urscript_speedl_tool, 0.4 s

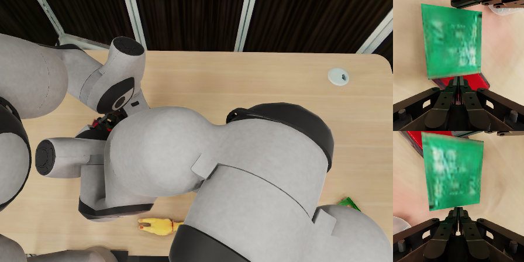R -177 842 246, 35 90 25, 72 -43 55, 1. L -242 837 346, -29 93 -21, -74 -36 -57, 1. Camera 900, 0 93 37, 100 0 0

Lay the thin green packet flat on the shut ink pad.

speedl(in_tool([0.169, -0.067, 0.005, 0.00, 0.09, -0.16]), a=5) # right
rq_move(254) # right
speedl(in_tool([-0.171, 0.062, 0.061, 0.00, 0.07, -0.17]), a=5) # left
rq_move(255) # left
